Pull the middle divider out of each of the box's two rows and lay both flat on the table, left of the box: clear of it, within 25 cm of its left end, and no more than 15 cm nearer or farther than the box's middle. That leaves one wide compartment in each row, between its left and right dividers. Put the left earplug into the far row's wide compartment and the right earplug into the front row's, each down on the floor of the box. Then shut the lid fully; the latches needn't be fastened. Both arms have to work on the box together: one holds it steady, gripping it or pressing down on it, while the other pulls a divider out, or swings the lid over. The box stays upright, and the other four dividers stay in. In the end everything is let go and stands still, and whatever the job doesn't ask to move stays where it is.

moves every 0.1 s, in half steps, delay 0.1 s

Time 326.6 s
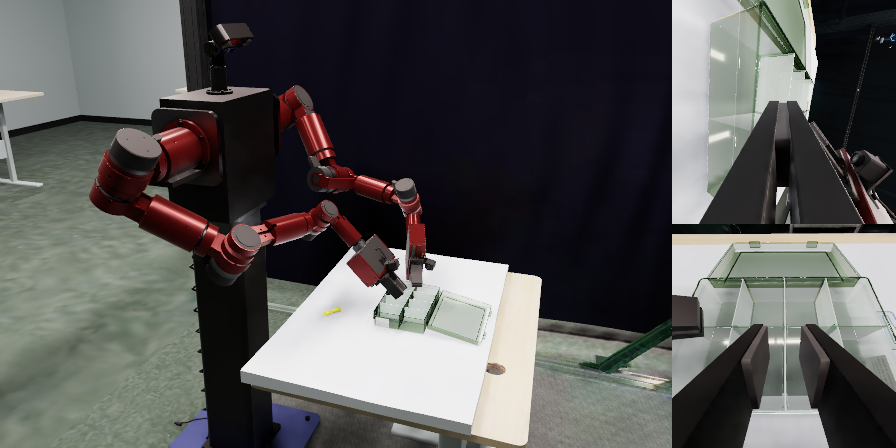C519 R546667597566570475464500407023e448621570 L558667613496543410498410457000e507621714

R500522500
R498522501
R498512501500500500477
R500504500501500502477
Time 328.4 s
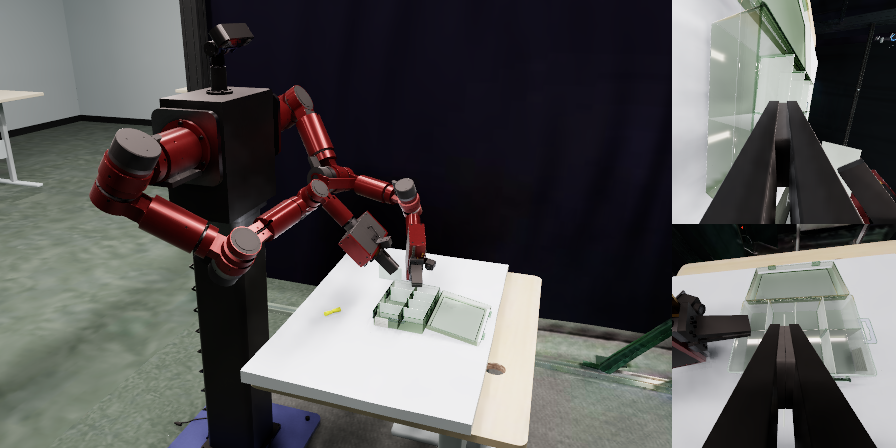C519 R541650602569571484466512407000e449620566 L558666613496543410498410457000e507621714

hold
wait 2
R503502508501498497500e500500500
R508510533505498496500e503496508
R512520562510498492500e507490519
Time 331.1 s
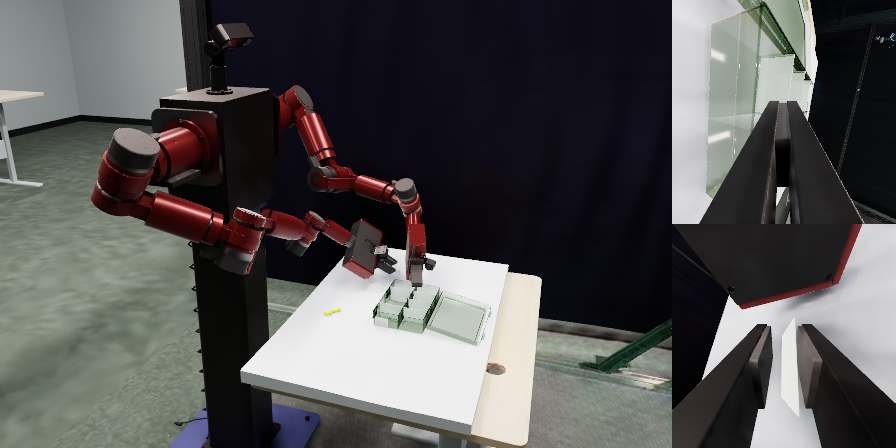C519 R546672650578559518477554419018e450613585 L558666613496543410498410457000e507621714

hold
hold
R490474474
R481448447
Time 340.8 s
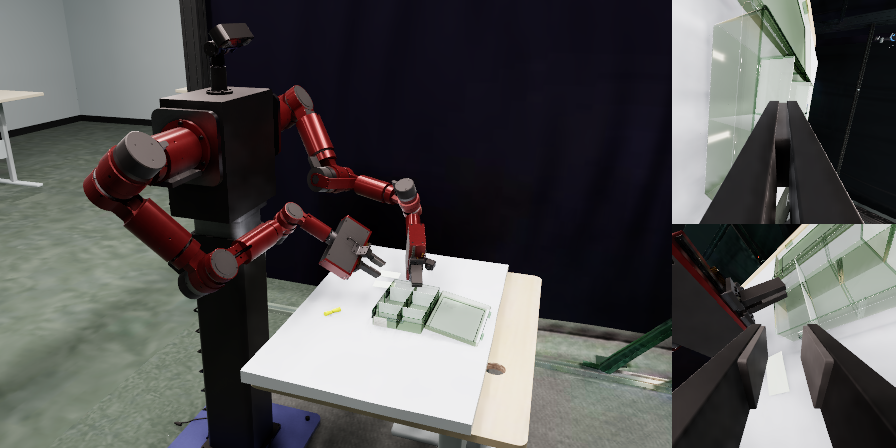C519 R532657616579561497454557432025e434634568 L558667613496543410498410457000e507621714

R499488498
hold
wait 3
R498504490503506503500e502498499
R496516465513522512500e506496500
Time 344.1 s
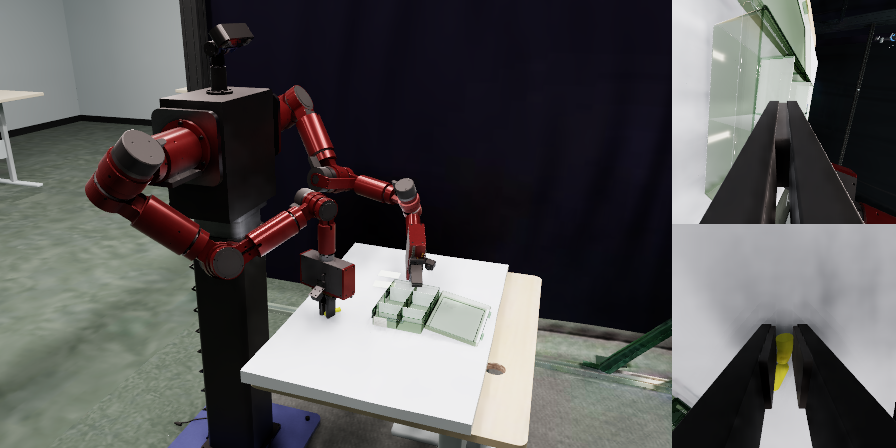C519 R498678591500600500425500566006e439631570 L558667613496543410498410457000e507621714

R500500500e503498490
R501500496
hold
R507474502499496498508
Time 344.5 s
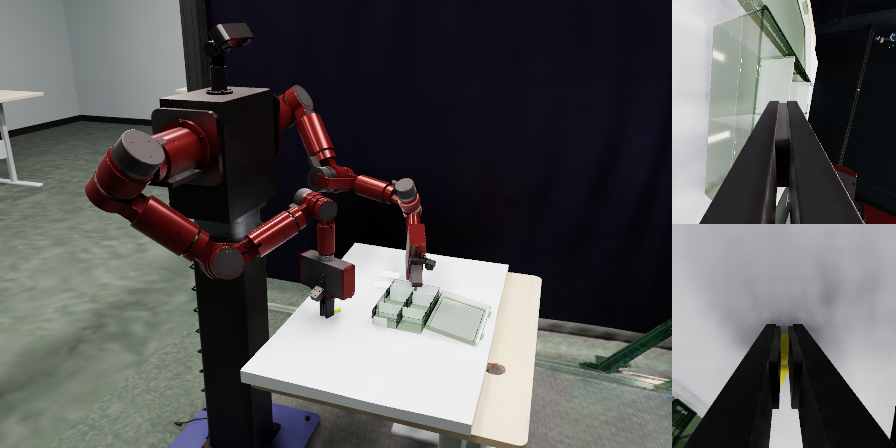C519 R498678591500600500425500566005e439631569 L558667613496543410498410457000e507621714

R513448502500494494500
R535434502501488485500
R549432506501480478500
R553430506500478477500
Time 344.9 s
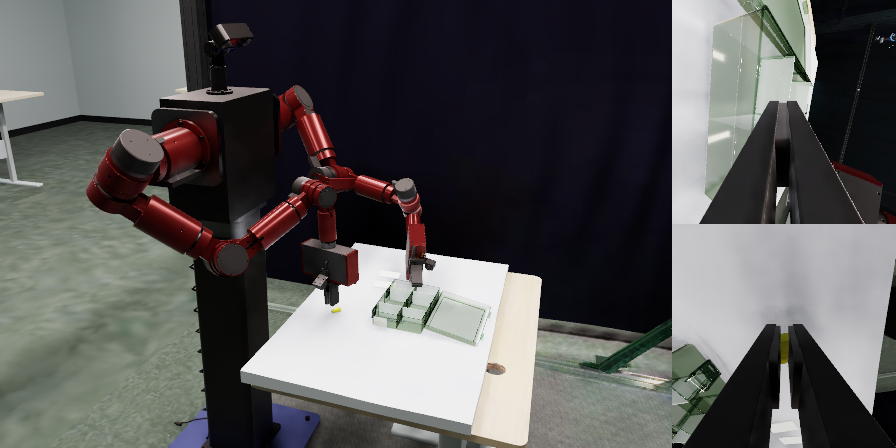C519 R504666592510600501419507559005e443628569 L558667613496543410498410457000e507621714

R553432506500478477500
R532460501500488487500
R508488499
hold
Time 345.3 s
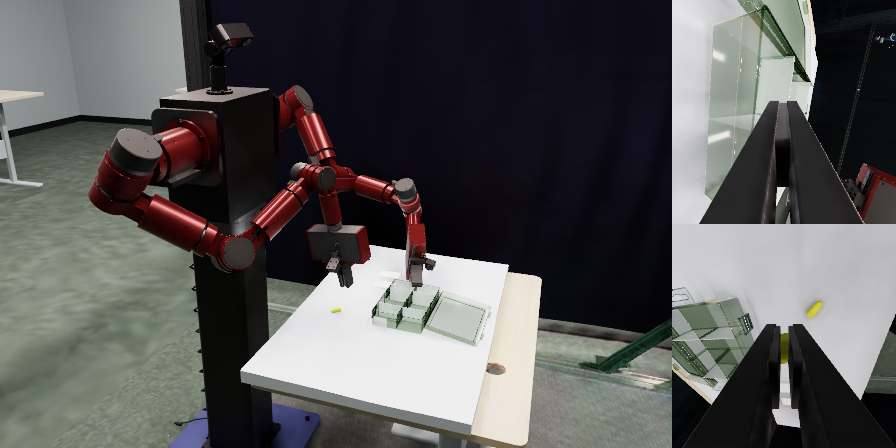C519 R511657593519598502415516551005e446624567 L558667613496543410498410457000e507621714

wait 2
R508502504499498498500e503496497
R525510516499492498500e512486498
R549518529499486498500e523470500
R567522533499484496500e532458501
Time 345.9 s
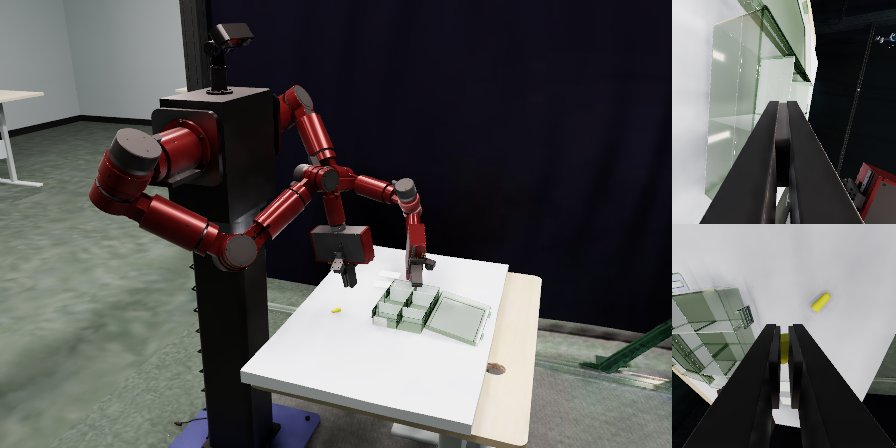C519 R516660597520598504413516546005e449621567 L558667613496543410498410457000e507621714

R577522525500486494500e536450500
R584520510499490492500e534446500
R586514492498496488500e532446501
R581504477498500488500e526450501
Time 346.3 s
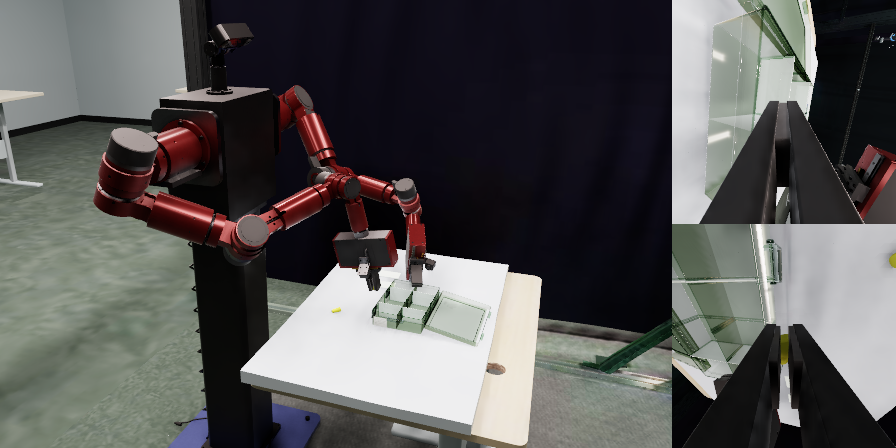C519 R534664601527596506410522539005e455611568 L558667613496543410498410457000e507621714

R568496471498502490500e520460503
R544492480499502492500e511476502
R516496490e504494499
R503500497
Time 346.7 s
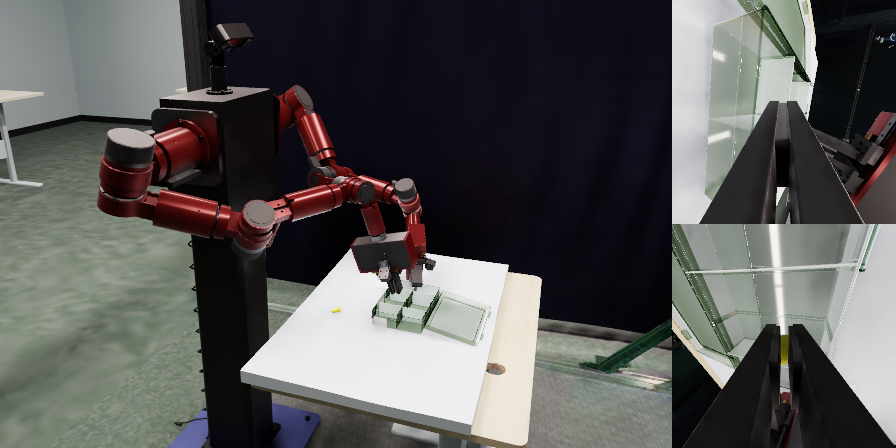C519 R543664597532595506412527539005e459605568 L558667613496543410498410457000e507621714

hold
hold
hold
R500512500500502500500
R503524501500504500500
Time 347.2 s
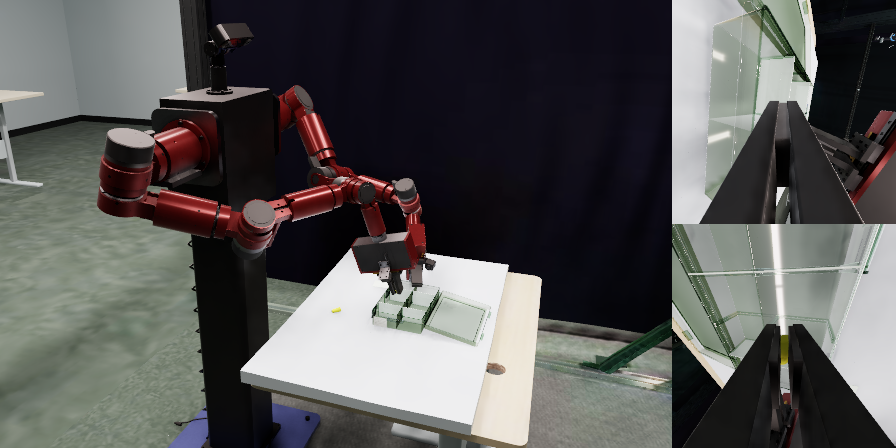C519 R544665596532595505412527540005e459605569 L558667613496543410498410457000e507621714

R500518500
R500516500
R500524500
R498518501
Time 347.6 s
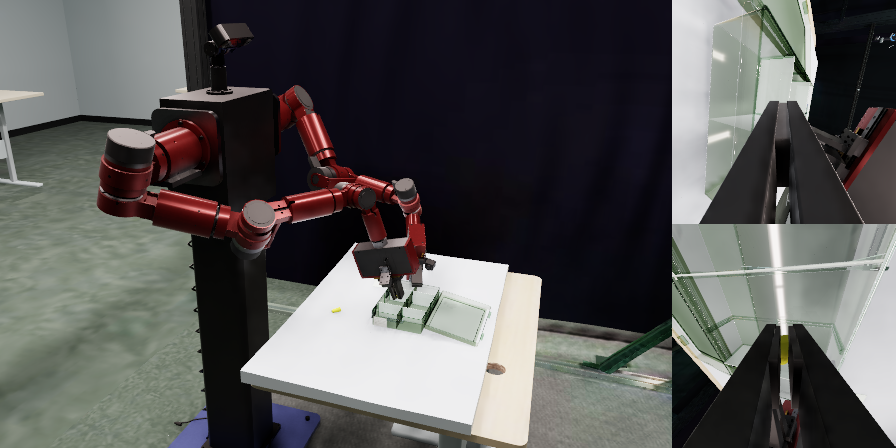C519 R544669596532595505413527541005e458605570 L558667613496543410498410457000e507621714

R500518500
R502524499
R498518501
R498518501
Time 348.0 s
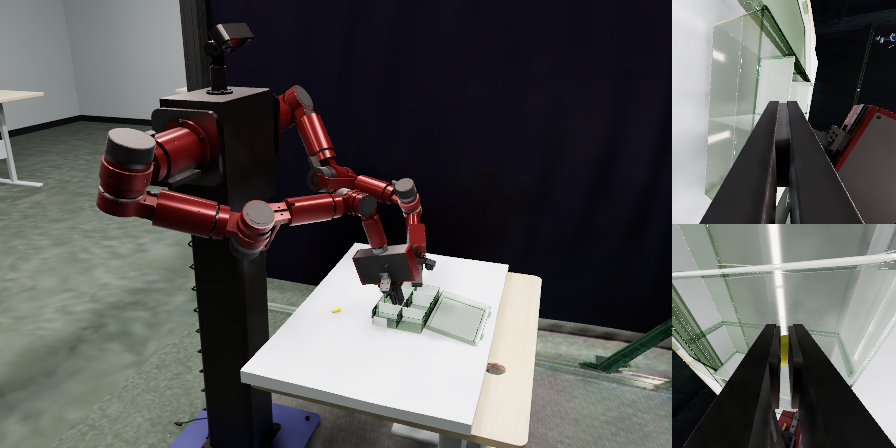C519 R544673596532595505413527541005e457606572 L558667613496543410498410457000e507621714

R500524500
R498516501
R498506501500500500514
R500502500500502500513
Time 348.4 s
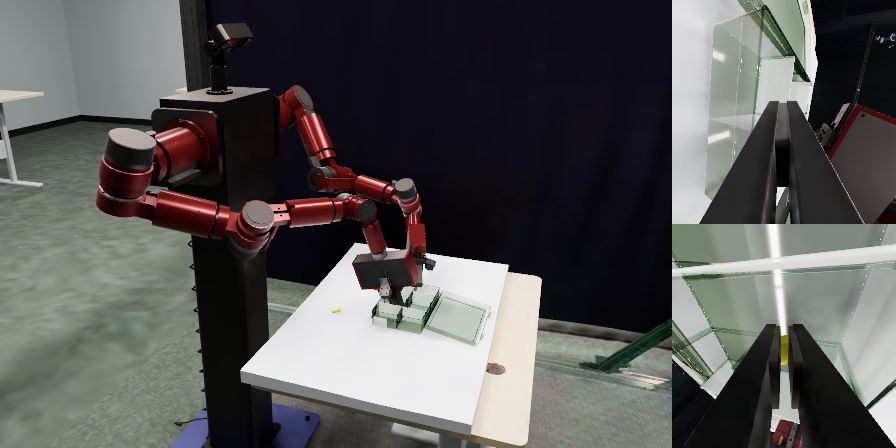C519 R544676597532595505413527541014e457607573 L558667613496543410498410457000e507621714

hold
hold
hold
hold
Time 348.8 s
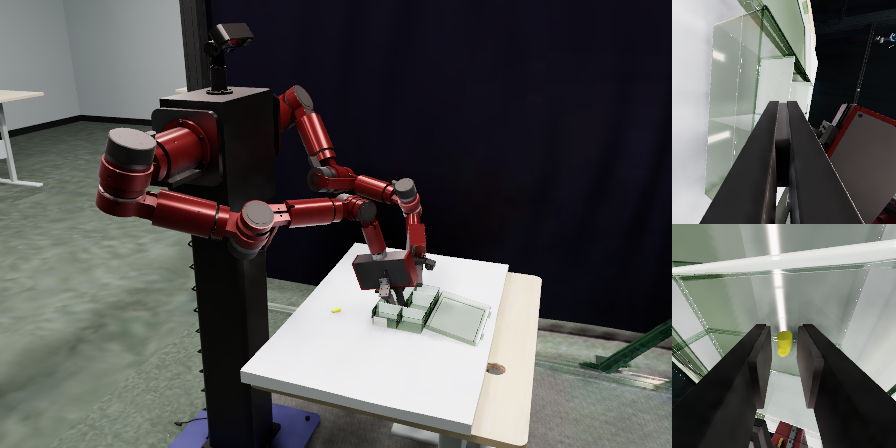C519 R544676596532595505413527541019e457607573 L558667613496543410498410457000e507621714

R498476501
R498454501
R496446499501502502500
R489446500501506504500
R474450499501514508507
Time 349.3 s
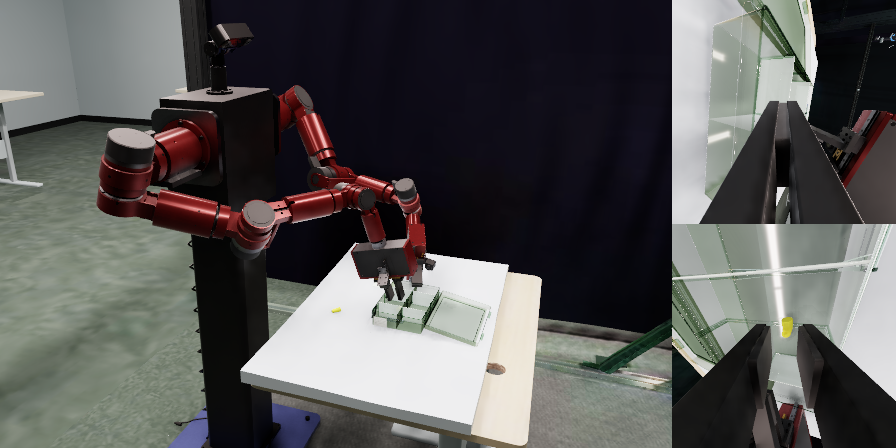C519 R542666597530595504413525543019e458605570 L558667613496543410498410457000e507621714

R461454497501520515507
R477474502501512508500
R499492503
hold
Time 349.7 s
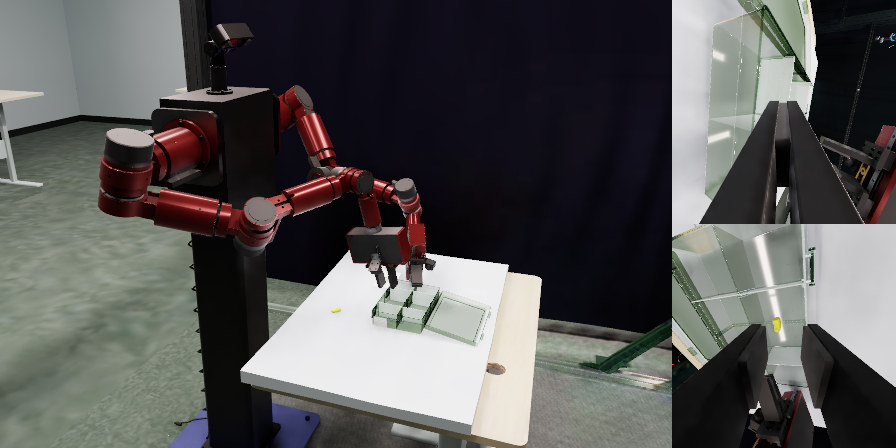C519 R537660596524597502416520551025e459604568 L558667613496543410498410457000e507621714

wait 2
R484508502501504504500e497508499
R445526507503512514500e487530494
R403544509504524524500e475554490
R379550506503532526500e463570486
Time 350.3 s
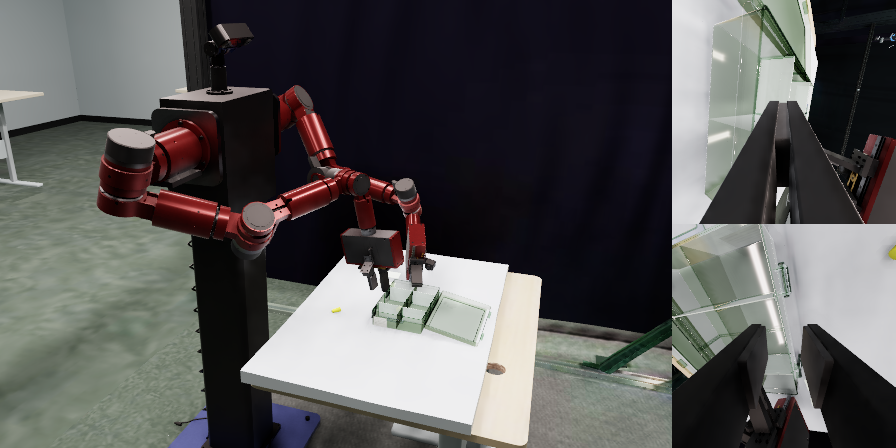C519 R526664597515599501421511560025e456609567 L558667613496543410498410457000e507621714

R375544496503534525500e455574487
R392534490501530521500e458562490
R431520493500520513500e471538496
R473508497499508504500e489514498
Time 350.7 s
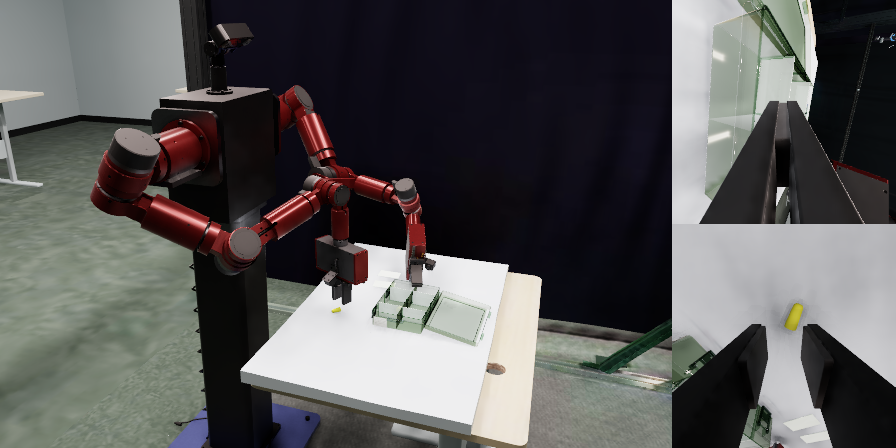C519 R505671596501600500434501575025e450620565 L558667613496543410498410457000e507621714

R494504500
hold
hold
hold
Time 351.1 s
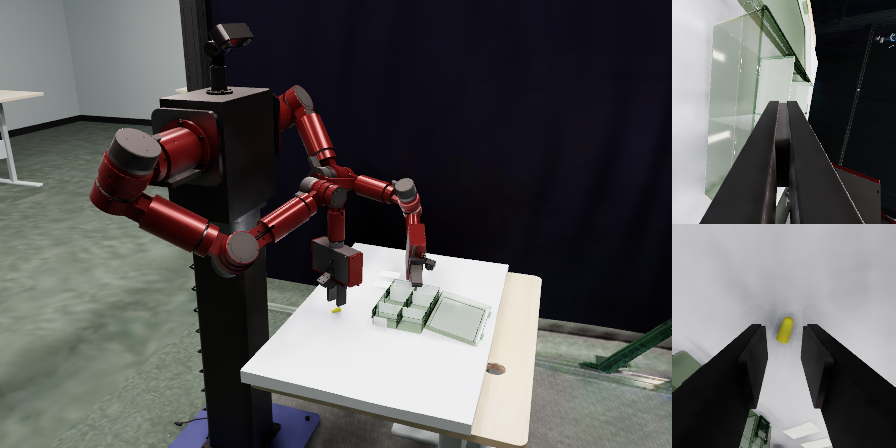C519 R504671596500600500435500576025e448622565 L558667613496543410498410457000e507621714

R500512500500502500500
R498524501500506500500
R497516499
R497516499
R500524500
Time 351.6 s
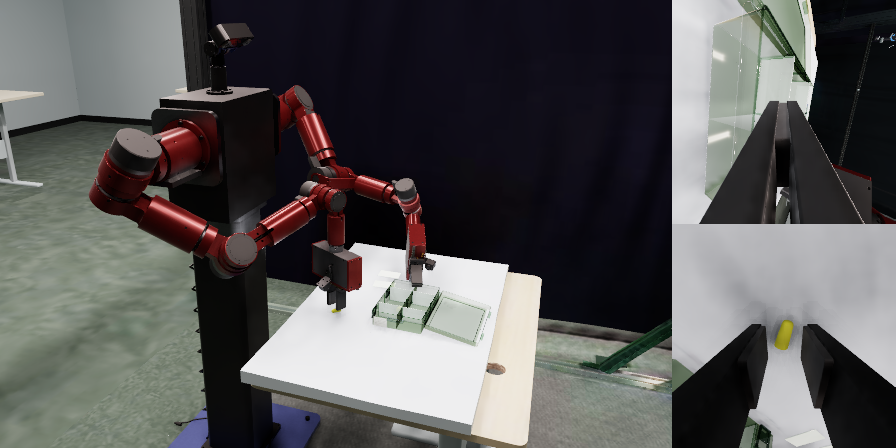C519 R504675596501600500437500578025e447623565 L558667613496543410498410457000e507621714

R498518501
R497510499
R500508500
R500506500500500500481
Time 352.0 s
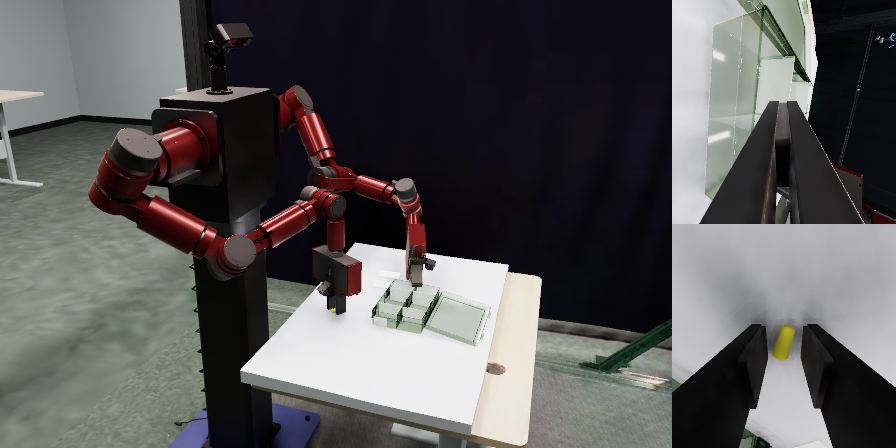C519 R504678596501600500437500578025e446624565 L558667613496543410498410457000e507621714

R500502500500500500481
R500500500500500500495
hold
hold
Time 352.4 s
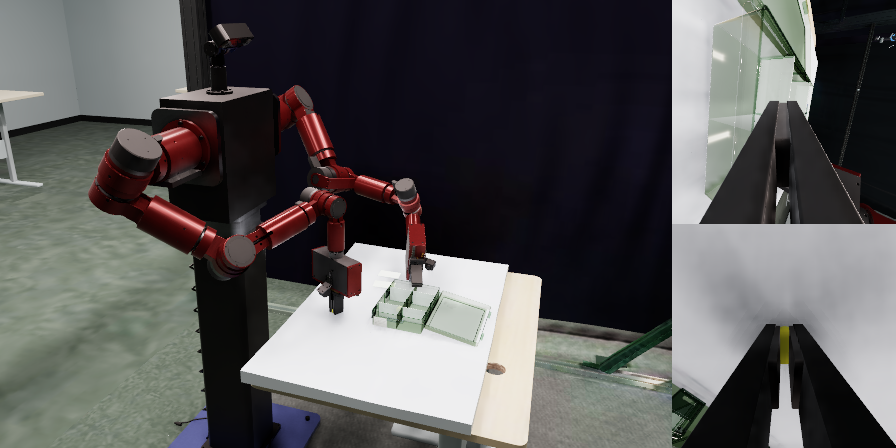C519 R504678596501600500437500578006e447623565 L558667613496543410498410457000e507621714

hold
R506476498498496501507
R510450498497492499500
R527442499494480496500
R539444496491470493500
R545444494491470493500
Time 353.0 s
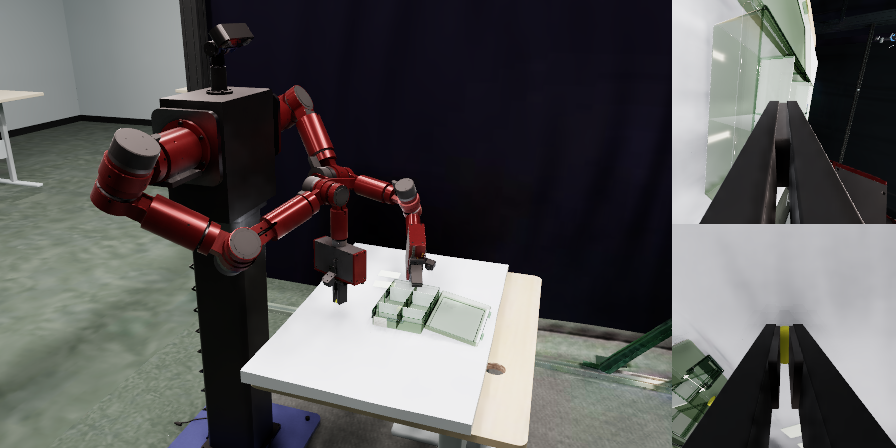C519 R508668595503600496427505568006e451618566 L558667613496543410498410457000e507621714

R543446495491470493500
R526466497494484496500
R508490499
hold
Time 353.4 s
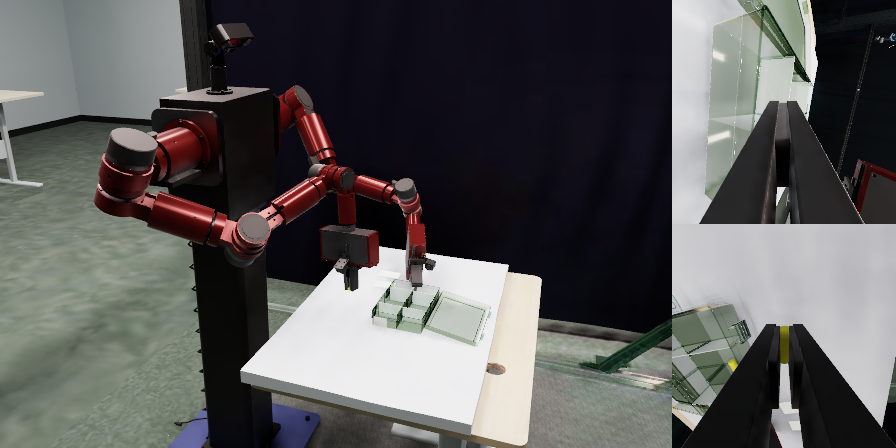C519 R514661595506600492419510558005e455612566 L558667613496543410498410457000e507621714

hold
hold
R503500501499498498500e500502500
R504500501499494498500e500502500
R511502500501490497500e500500500
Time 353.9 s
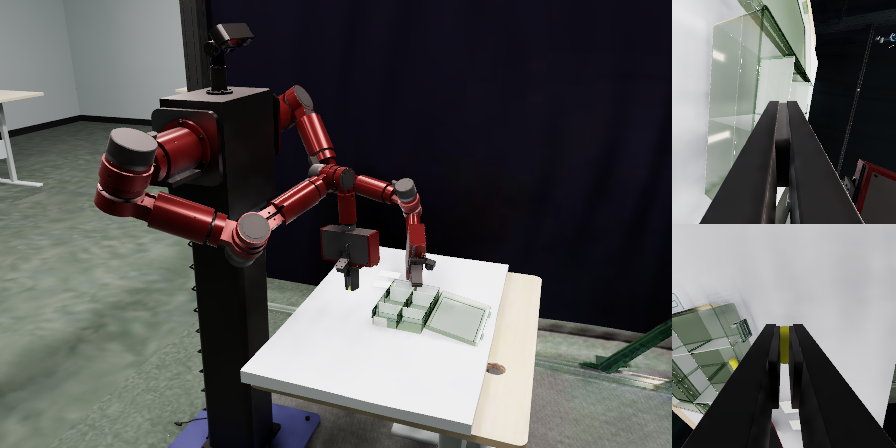C519 R514661595507599492418510556005e455612566 L558667613496543410498410457000e507621714

R518504502501484496500e500500500
R522506503500478494500e500500500
R526506501500474494500e500500500
R530508500499472492500e501500502
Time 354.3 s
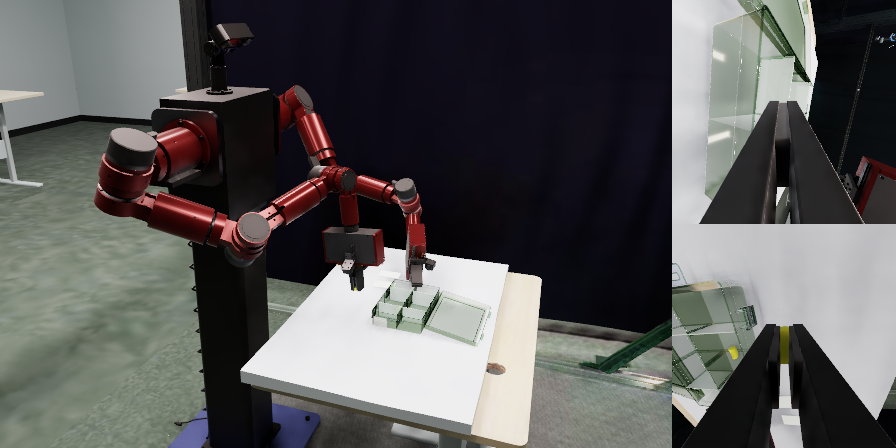C519 R519662595512599494410514542005e455612566 L558667613496543410498410457000e507621714

R534508500498468490500e501500502
R538508499497464491500e501500502
R540506498494460489500e501498504
R542506498493458488500e501500502
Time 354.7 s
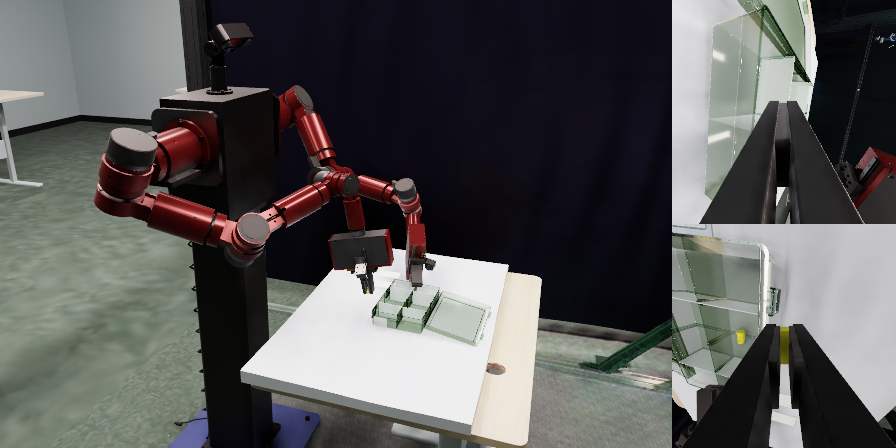C519 R527663595521598497404522516005e455612567 L558667613496543410498410457000e507621714

R544506497491458488500e501500502
R545504496489458487500e501498502
R545502496488456485500e500500500
R544502493486454486500e498502501
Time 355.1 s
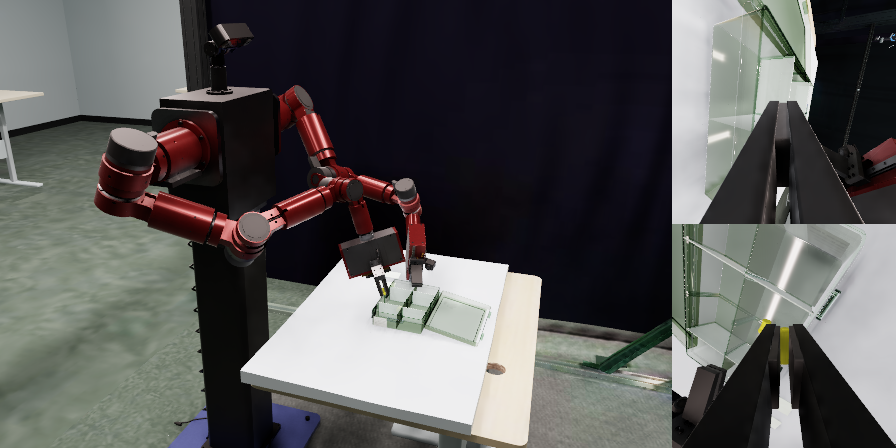C519 R537664595532595499407531481005e455612567 L558667613496543410498410457000e507621714

R543502491484456486500e498502501
R542500493484458485500e500500500
R542498493482458485500e500502500
R539500490480458486500e501500502
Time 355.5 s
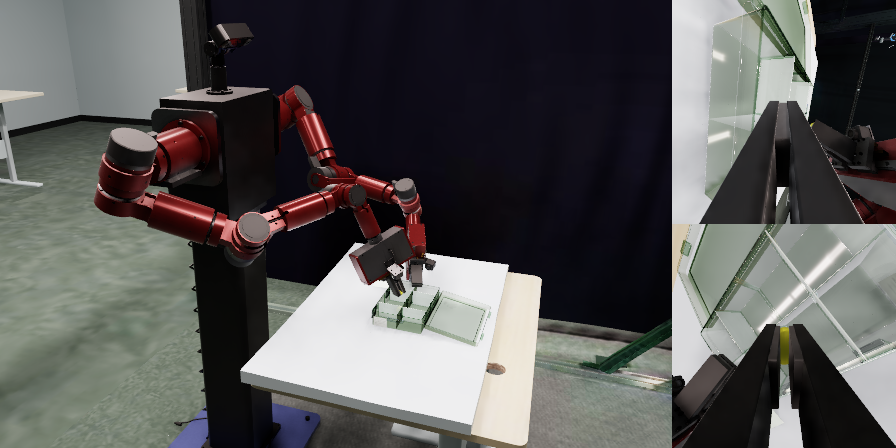C519 R547664593543590499423536448005e455612567 L558667613496543410498410457000e507621714

R536498493480462486500e498502501
R533498492481466488500e500500500
R531496491481466490500e501500502
R527496492483470489500e500502500
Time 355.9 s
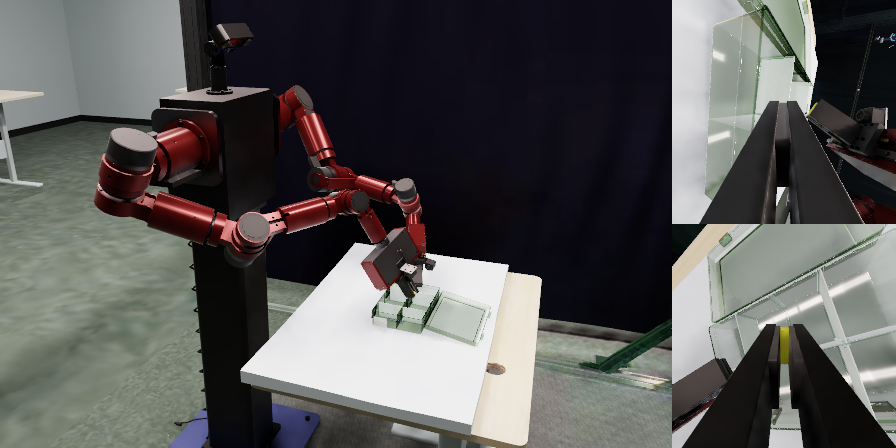C519 R554664592551586500445533423005e455612567 L558667613496543410498410457000e507621714

R524496496486474490500e500502500
R519498493485478493500e501500502
R515498495487484494500e501500502
R510498498492488496500e500500500
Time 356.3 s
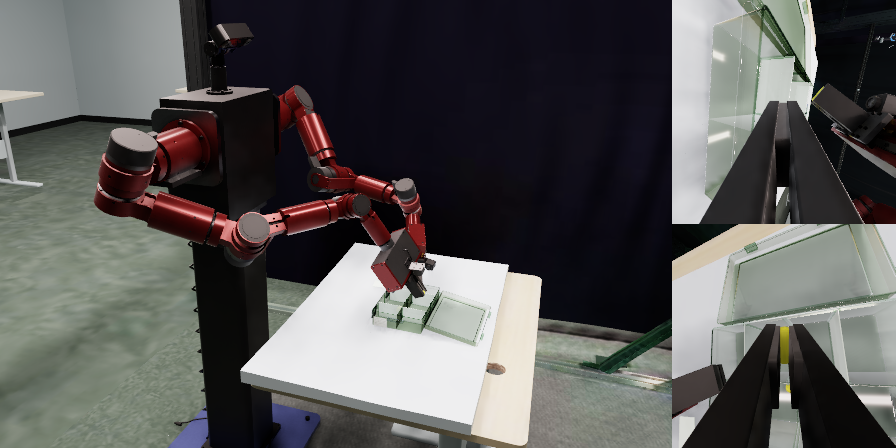C519 R558663591556583500460527412005e455612567 L558667613496543410498410457000e507621714

R506498500495494498500e500500500
Re500500500
hold
hold
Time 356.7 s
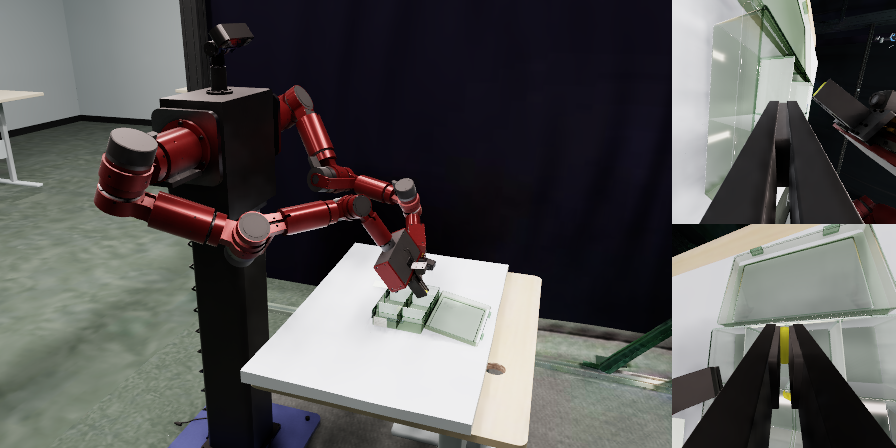C519 R559663591557582500463526411005e455612568 L558667613496543410498410457000e507621714

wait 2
R500512500
R502524499
R500518500
R498518501
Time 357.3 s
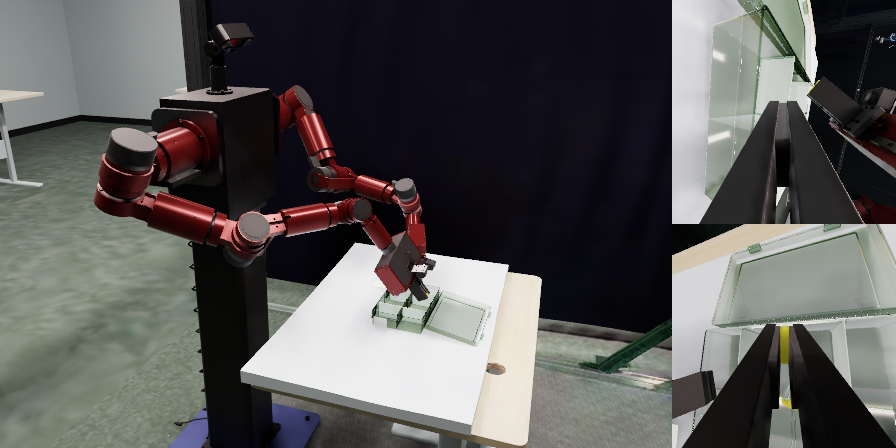C519 R560665590557582499463526411005e455612569 L558667613496543410498410457000e507621714

R500524500
R500518500
R500518500
R500524500
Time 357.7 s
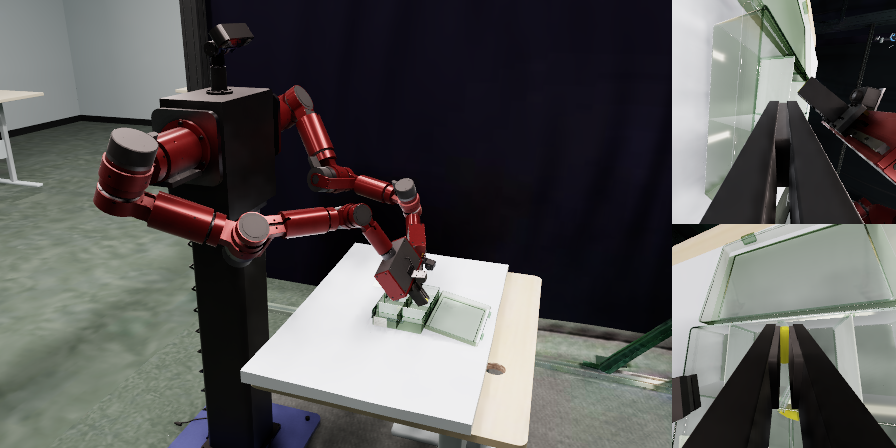C519 R560669590558582499463526411005e454613570 L558667613496543410498410457000e507621714

R498530501
R498530501
R498518501500498500514
R498504501500498500513
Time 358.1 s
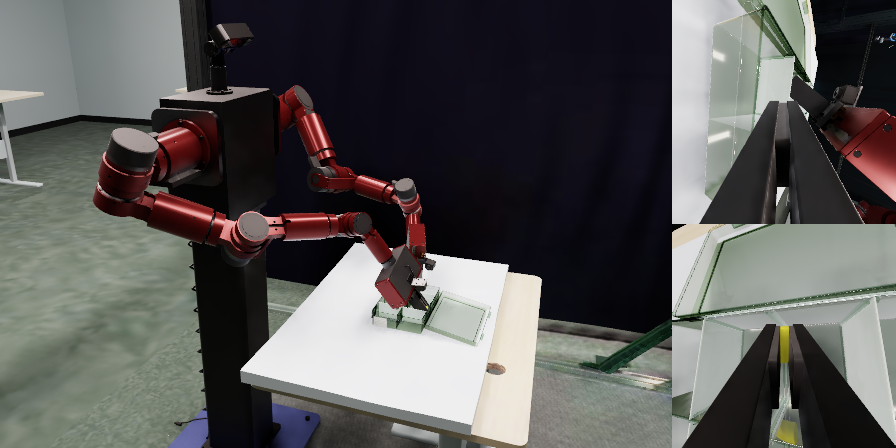C519 R560674590558582500463526411014e454613572 L558667613496543410498410457000e507621714

hold
hold
hold
hold
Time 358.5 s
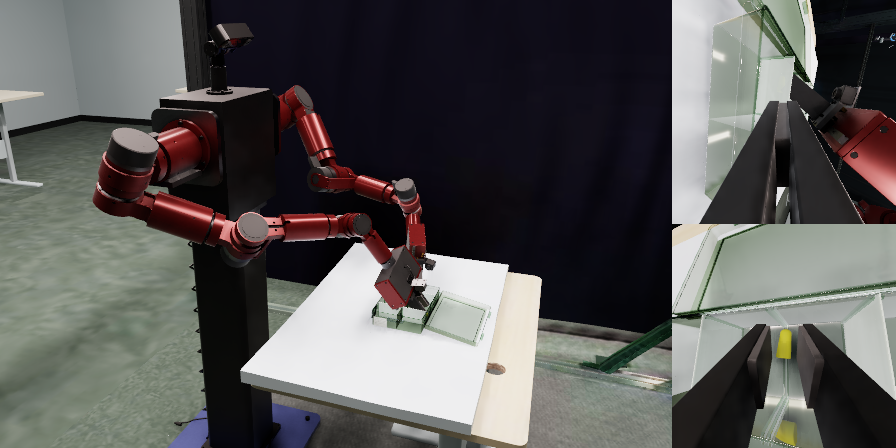C519 R560674590558582500464526411019e454613570 L558667613496543410498410457000e507621714

R498474501
R498448501
R502442489508504497540
R504444477513508495540
R507452459521514493540
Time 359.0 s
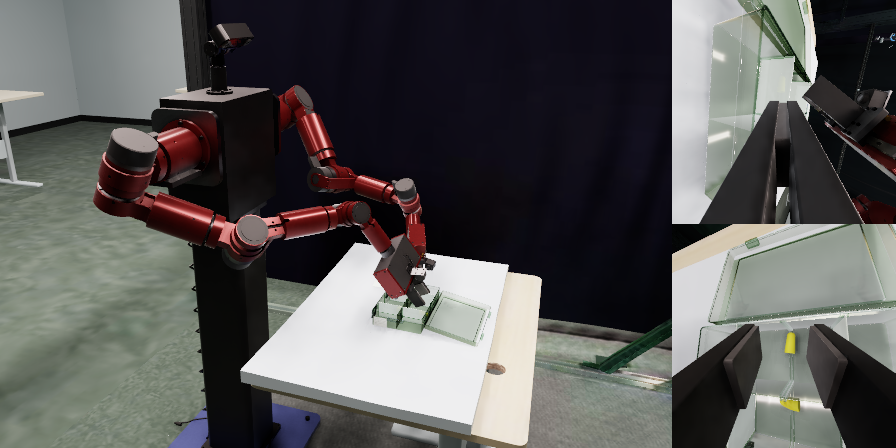C519 R559664589558581502461530413054e454614564 L558667613496543410498410457000e507621714

R508456450526516490521
R506462445527518492506
R506462445529518492500
R506462445528518490500
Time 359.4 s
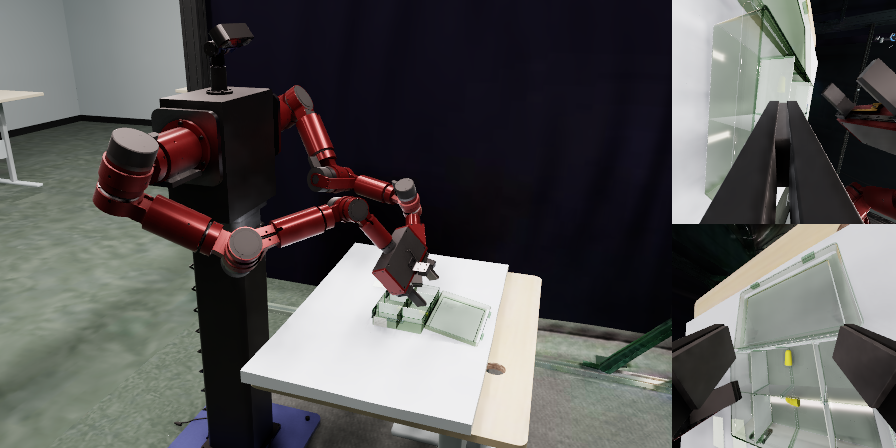C519 R561654578565576511454550426075e452617554 L558667613496543410498410457000e507621714

R506462445526518490500
R506462447527516492500
R506460447529516492500
R503478467517510494500e490512491
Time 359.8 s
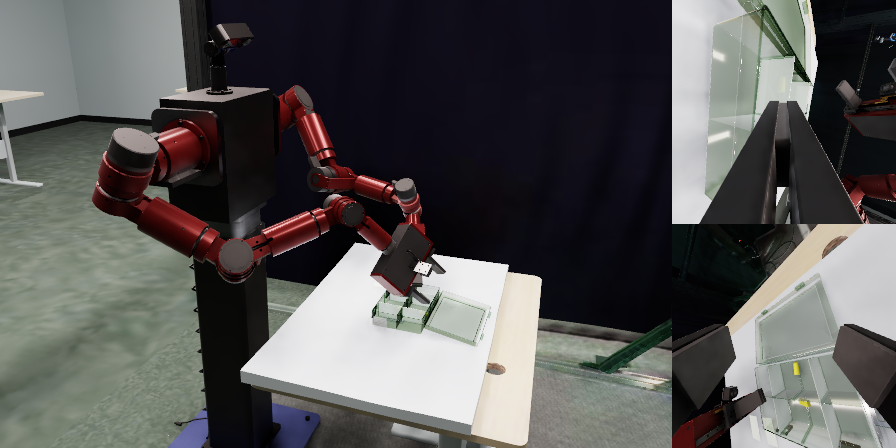C519 R562646567571568518450567445075e449620547 L558667613496543410498410457000e507621714

R500496489e495508504
hold
hold
hold
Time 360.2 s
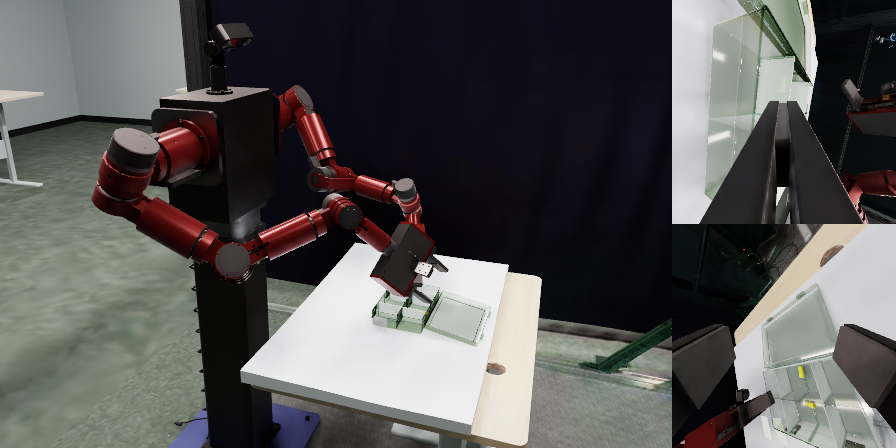C519 R562645566572567518450568447075e447621547 L558667613496543410498410457000e507621714

R502506499502502499500e498502501
R511520496512504498500e494508502
R520538491521508494500e491514505
R523552481529514492500e486520507
R520564474533518492500e483522506
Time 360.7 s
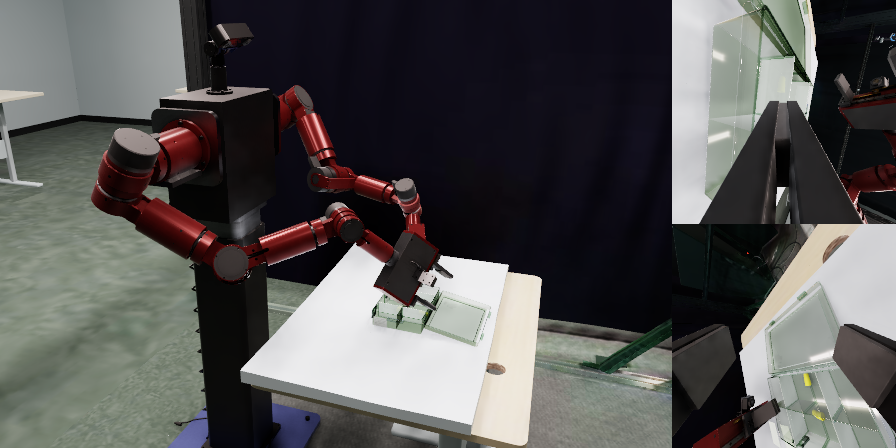C519 R567651564577560522451578460075e446623547 L558667613496543410498410457000e507621714

R516570467531520493500e484520508
R510566464527520492500e484520508
R504556469521518494500e488516507
R499538479512512498500e492510503
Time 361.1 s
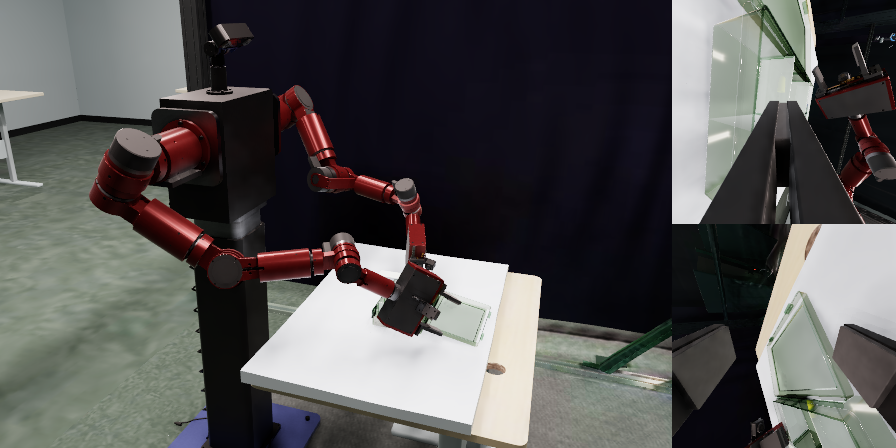C519 R569664557583550522452586484075e443627549 L558667613496543410498410457000e507621714

R499516492506504500500e496504501
R499504498
hold
hold
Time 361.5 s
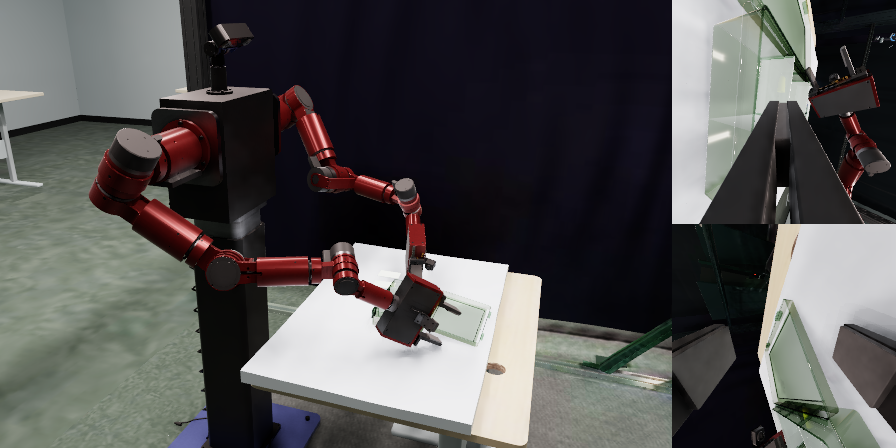C519 R569666556584550522452587488075e442628549 L558667613496543410498410457000e507621714

hold
R503504509
R507508521
R508508523
R508504523
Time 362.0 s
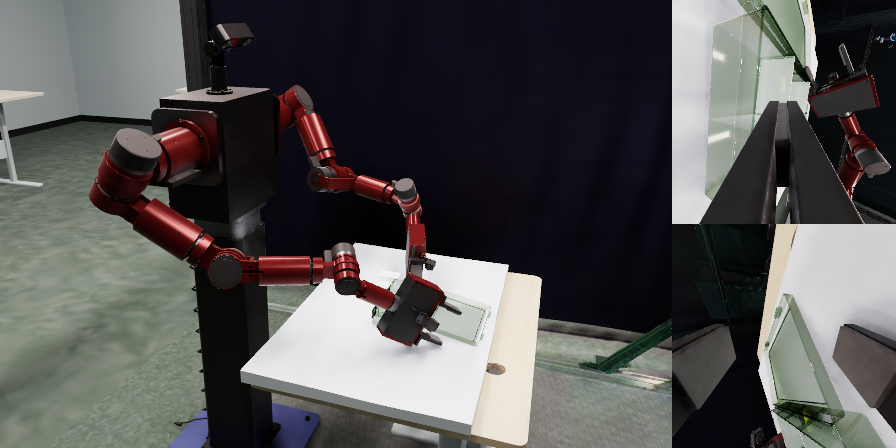C519 R570668559584550522452587488075e443627551 L558667613496543410498410457000e507621714

R511502524
R510496509511510502500
R508492493524518506500
R505494490526520508500
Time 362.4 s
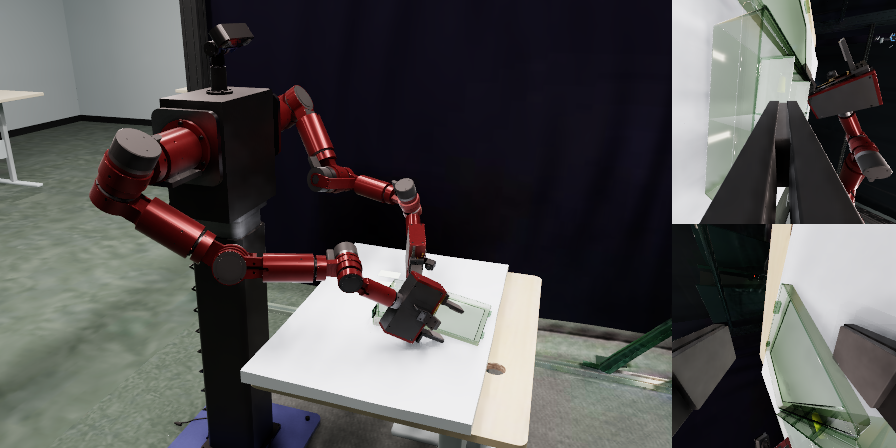C519 R572668560584550521449586499075e445626553 L558666613496543410498410457000e507621714

R505492492525520506500
R503494490529518504500
R500494489533518503500
R498494490532518501500
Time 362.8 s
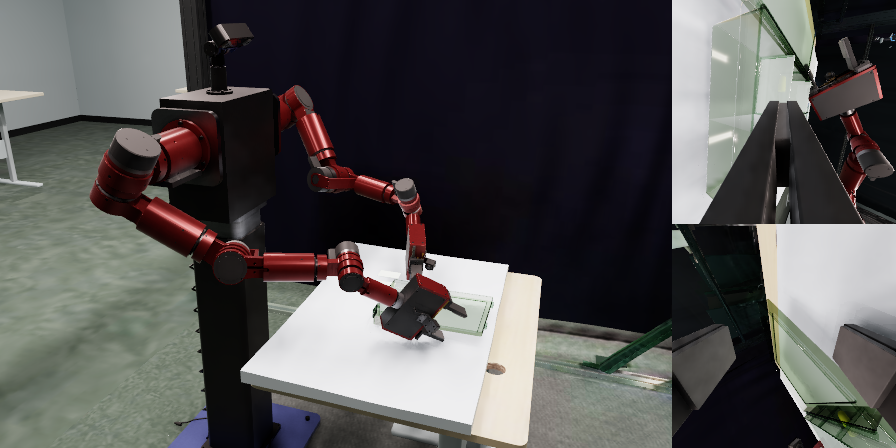C519 R573666558585549519447582524075e445626554 L558666613496543410498410457000e507621714

R498492488532518501500
R500494487532518506500
R502494489528516507500
R508484497513502502500
